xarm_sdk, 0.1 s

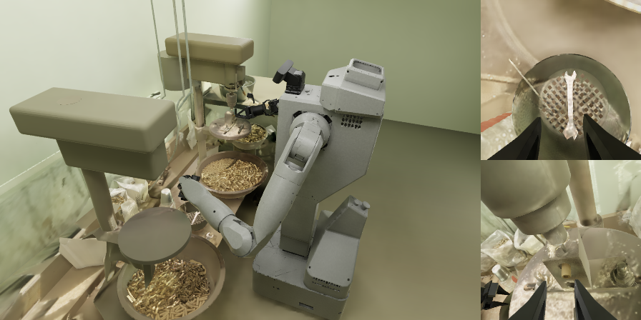R 443 -226 496, 92 25 -30, 13 -93 -35, 25. L 550 163 157, 18 -43 -89, -98 -15 -13, 38. Camera -145 1185 1240, 31 -76 -56, -93 -38 0
right.set_servo_cartesian([442.9, -225.9, 496.0, -130.8, -62.4, -37.6])
right.set_gripper_position(239)
left.set_servo_cartesian([550.2, 163.0, 157.5, -172.0, -26.5, -84.9])
left.set_gripper_position(356)

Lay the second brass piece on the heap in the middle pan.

right.set_servo_cartesian([442.9, -227.5, 492.1, -132.3, -61.8, -36.5])
right.set_gripper_position(246)
left.set_gripper_position(357)
